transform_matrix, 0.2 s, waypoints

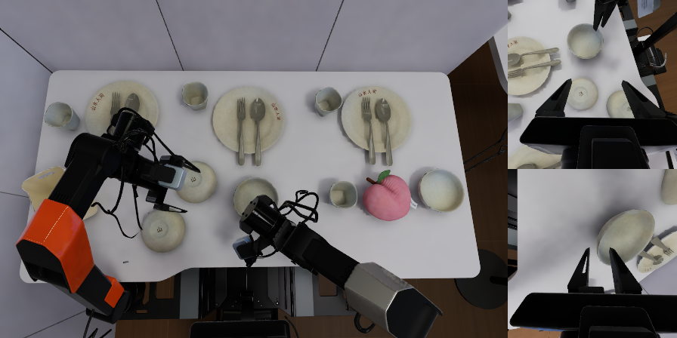R 204 -54 59, 25 17 -95, 82 49 30, 31. L 265 129 140, -18 -68 -71, -97 25 1, 93. Camera 152 -2 850, 23 -2 -97, 1 -100 2
right matrix: -0.517 0.818 0.250 0.204 0.856 0.489 0.171 -0.054 0.018 0.303 -0.953 0.059; gripper: 0.031
left matrix: -0.174 -0.968 -0.183 0.265 -0.684 0.252 -0.684 0.129 0.708 0.006 -0.706 0.140; gripper: 0.093

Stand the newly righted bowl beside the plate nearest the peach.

right matrix: -0.518 0.818 0.248 0.206 0.855 0.493 0.162 -0.057 0.010 0.296 -0.955 0.048; gripper: 0.030
left matrix: -0.174 -0.968 -0.183 0.265 -0.684 0.253 -0.684 0.129 0.708 0.006 -0.706 0.140; gripper: 0.094
